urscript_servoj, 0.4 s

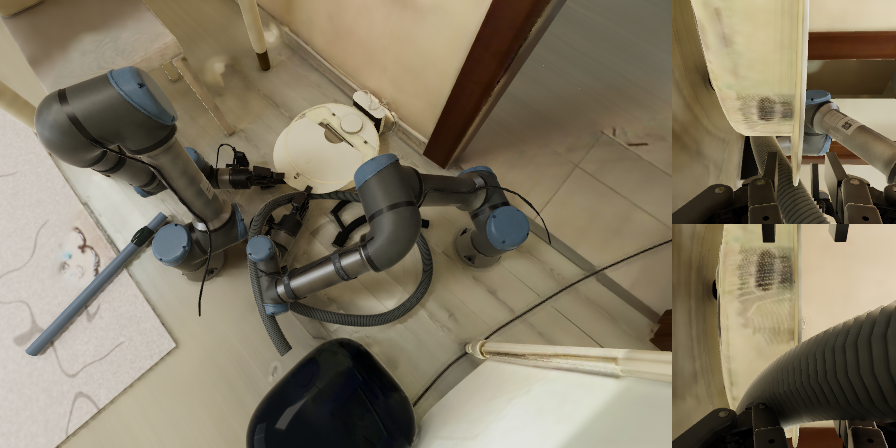R joints 13 -147 -65 -147 42 89, 203 97 87, 88 -48 -1, 0 -2 100, 34. L joints -66 -107 -147 -104 26 87, 259 190 87, -3 -100 -2, 0 -2 100, 34. Camera -264 13 1038, 34 0 -94, -5 -100 -1
servoj([0.2345, -2.5633, -1.1307, -2.5706, 0.7287, 1.5544]) # right
rq_move(156) # right
servoj([-1.1510, -1.8621, -2.5685, -1.8101, 0.4558, 1.5175]) # left
rq_move(156) # left

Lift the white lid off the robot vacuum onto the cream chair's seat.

servoj([0.2263, -2.5648, -1.1355, -2.5675, 0.7222, 1.5544]) # right
servoj([-1.1764, -1.8696, -2.5524, -1.8174, 0.4369, 1.5155]) # left
